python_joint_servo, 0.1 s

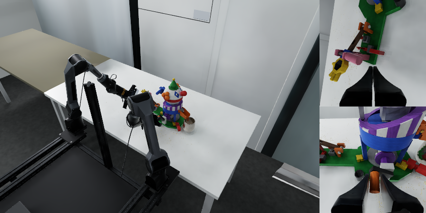R joints 64 116 -46 86 -53 -28, 318 -57 65, 86 -9 -50, -11 -99 0, 18. L joints -17 99 -38 38 -17 33, 366 143 74, 61 -35 -71, -78 -12 -61, 0. Camera -458 -636 948, 63 45 -63, 59 -81 1
right.servo_j([1.116, 2.032, -0.808, 1.496, -0.921, -0.488])
right.gripper.move(0.018)
left.servo_j([-0.299, 1.731, -0.657, 0.669, -0.302, 0.579])
left.gripper.move(0.000)

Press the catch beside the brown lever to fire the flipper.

right.servo_j([1.111, 2.035, -0.810, 1.490, -0.918, -0.486])
right.gripper.move(0.026)
